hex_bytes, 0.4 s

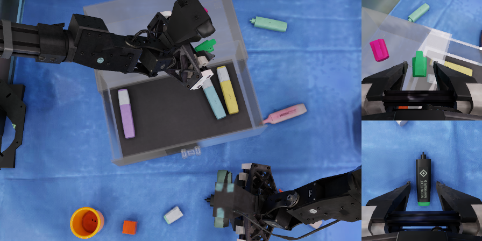R 84 767 8, -44 90 5, 10 0 99, 43. L 25 672 314, 61 69 38, 52 0 -85, 43. Camera 782, -3 97 24, 100 3 0

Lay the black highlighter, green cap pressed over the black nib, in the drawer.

7F88007FC80680B803FFF8007FE8027F77F97E7FFF
